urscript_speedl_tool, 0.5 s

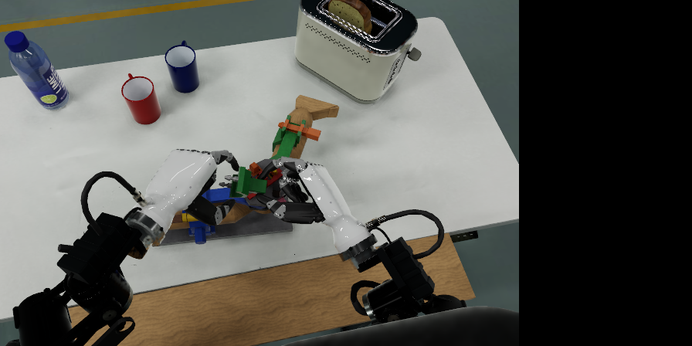R 0 597 290, -98 -22 3, 11 -36 93, 19, tips -58 126 175, -65 171 193, -64 126 142, -82 132 131, -102 138 120. L -41 623 302, 76 64 13, 13 -35 93, 45, tips 19 118 184, 20 198 193, 28 136 142, 50 141 136, 71 145 129. Camera 867, 0 89 46, 100 0 0

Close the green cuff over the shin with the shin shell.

speedl(in_tool([-0.010, 0.025, -0.126, -0.10, -0.12, 0.11]), a=5) # right
rq_move(255) # right
set_thumb([0.000, 0.000, 0.000]) # right
set_index([0.000, 0.000, 0.000]) # right
set_middle([0.000, 0.000, 0.000]) # right
set_ring([0.000, 0.000, 0.000]) # right
set_little([0.000, 0.000, 0.000]) # right
speedl(in_tool([0.015, -0.001, -0.113, -0.15, -0.13, -0.04]), a=5) # left
rq_move(113) # left
set_thumb([0.000, 0.000, 0.000]) # left
set_index([0.000, 0.000, 0.000]) # left
set_middle([0.000, 0.000, 0.000]) # left
set_ring([0.000, 0.000, 0.000]) # left
set_little([0.000, 0.000, 0.000]) # left
